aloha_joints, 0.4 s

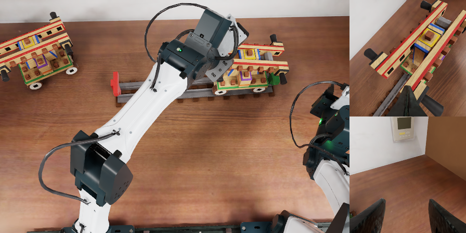R joints -22 75 26 36 9 2, 353 -418 196, 83 -50 -24, -51 -86 -1, 53. L joints -38 119 117 -47 0 14, 440 -90 250, 51 -41 -75, -74 -65 -15, 0. Camera 31 29 898, 35 0 -94, -3 -100 -1
[-0.661, 2.078, 2.038, -0.813, 0.007, 0.252, 0.00, -0.385, 1.314, 0.446, 0.629, 0.151, 0.042, 0.56]

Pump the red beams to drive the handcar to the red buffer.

[-0.671, 2.075, 2.038, -0.808, 0.011, 0.234, 0.00, -0.402, 1.346, 0.446, 0.645, 0.155, 0.038, 0.56]
